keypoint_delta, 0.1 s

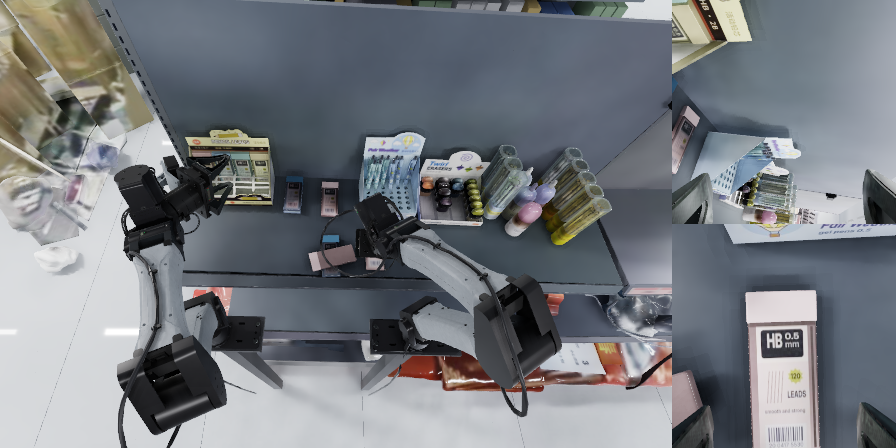R 124 784 392, 0 91 42, 100 0 -2, 71. L -222 598 465, 55 22 81, 12 -98 18, 75. Camera 844, 2 87 50, 100 -3 0

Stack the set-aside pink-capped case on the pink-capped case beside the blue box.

R504504494494502494504502495 L500500500501496500500505499
